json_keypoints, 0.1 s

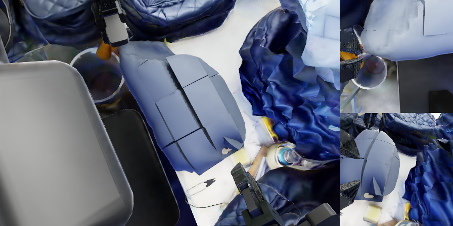R 336 -116 239, 15 72 -67, 35 -68 -65, 41. L 173 379 66, -8 -12 -99, -100 6 8, 7. Camera 179 -51 1001, 7 16 -98, 92 -38 0
{"right": {"points": [318.3, -203.1, 319.5, 325.2, -95.5, 258.6, 346.7, -137.0, 218.7]}, "left": {"points": [183.2, 393.3, 185.0, 159.6, 379.4, 67.3, 187.0, 377.8, 65.3]}}

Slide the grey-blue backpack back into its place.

{"right": {"points": [318.1, -203.3, 319.4, 324.8, -95.3, 258.9, 346.7, -137.2, 218.4]}, "left": {"points": [183.6, 388.3, 185.0, 160.0, 373.9, 67.4, 187.4, 372.2, 65.3]}}
